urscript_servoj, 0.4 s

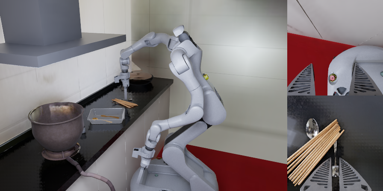R joints 54 -55 -137 -74 96 -59 12, 485 -445 28, -1 -1 -100, 29 -96 0, 21. L joints 83 0 0 -102 1 54 0, 230 233 -285, 26 1 -97, 0 -100 -1, 119. Base. Camera -45 1648 832, 16 -93 -34, -99 -17 0
servoj([0.9490, -0.9668, -2.3904, -1.2942, 1.6758, -1.0378, 0.2033]) # right
rq_move(211) # right
servoj([1.4493, -0.0009, -0.0040, -1.7773, 0.0103, 0.9344, -0.0039]) # left
rq_move(2) # left
set_base([0.000, 0.000, 0.0000])

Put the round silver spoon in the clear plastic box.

servoj([0.9325, -0.9449, -2.4070, -1.2736, 1.6861, -1.0057, 0.2039]) # right
rq_move(210) # right
set_base([0.000, 0.000, -0.0002])
